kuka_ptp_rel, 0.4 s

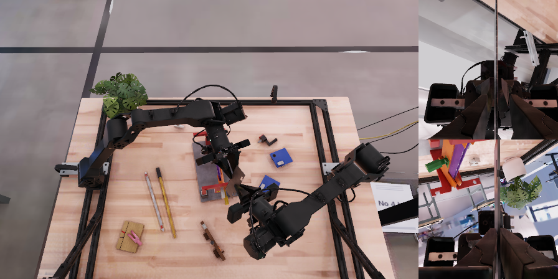R joints 35 106 80 -53 69 -81, -72 -68 215, 73 58 -35, -49 81 33, 2. L joints 15 130 116 -56 66 -133, -37 -54 227, -86 -37 -36, 49 -81 -33, 17. Camera -303 8 1029, 43 1 -90, 1 -100 -1

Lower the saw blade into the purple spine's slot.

R: GRIP(0.0)
L: PTP_REL {A1 -0.63, A2 -0.54, A3 -1.45, A4 2.38, A5 -0.27, A6 -1.60}
L: GRIP(13.2)
